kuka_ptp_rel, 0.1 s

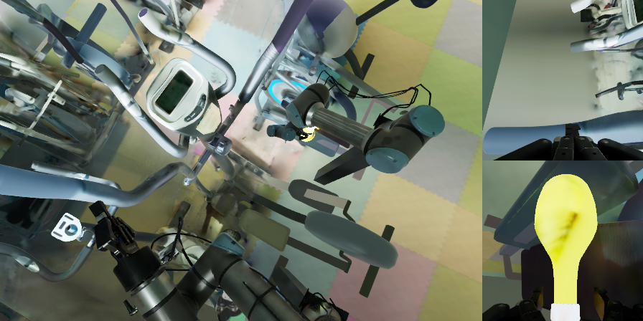R joints 71 32 55 -128 -140 -212, 270 -558 370, -71 -57 -41, 61 -79 2, 62. L joints 77 -78 108 -215 -103 -91, 675 296 1522, 89 -45 9, 8 -3 -100, 1. Camera 410 191 2052, 10 -20 -97, -89 -45 0

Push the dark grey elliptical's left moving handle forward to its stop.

R: PTP_REL {A1 1.61, A2 -1.93, A3 0.64, A4 2.30, A5 1.28, A6 1.41}
R: GRIP(61.7)
L: GRIP(0.4)
